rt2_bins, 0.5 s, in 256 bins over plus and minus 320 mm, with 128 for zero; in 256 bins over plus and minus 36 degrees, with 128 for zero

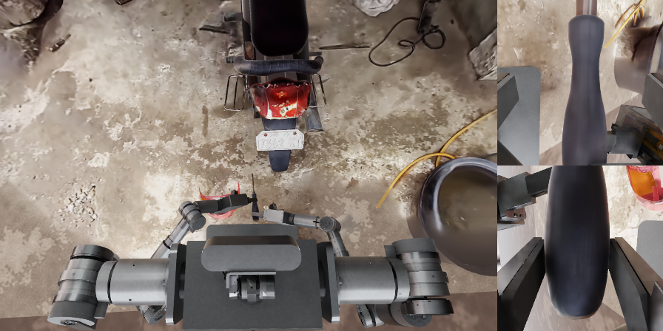R 235 -22 408, 20 85 -49, 0 -50 -86, 31. L 287 10 418, 20 -74 -64, 8 -64 76, 64. Camera 35 -2 1682, 31 1 -95, -1 -100 -1

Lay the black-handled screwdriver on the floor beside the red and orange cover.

0 127 132 131 129 128 127 255 128 128 128 128 128 128 76
